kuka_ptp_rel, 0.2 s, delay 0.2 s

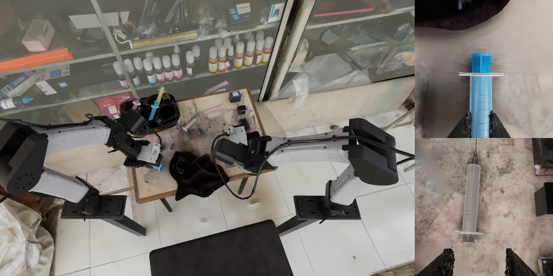R joints 74 98 58 -31 32 55, 186 -87 63, 58 11 -80, 22 -98 3, 40. L joints -33 83 36 -36 23 69, 151 220 15, -13 -38 -91, -97 26 3, 14. Camera -182 1 837, 48 1 -88, 0 -100 -1

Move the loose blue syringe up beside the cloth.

R: PTP_REL {A1 0.02, A2 -0.08, A3 -0.05, A4 0.23, A5 0.10, A6 -0.21}
L: PTP_REL {A1 -0.04, A2 -0.11, A3 -0.05, A4 -0.07, A5 -0.14, A6 -0.01}
L: GRIP(0.0)
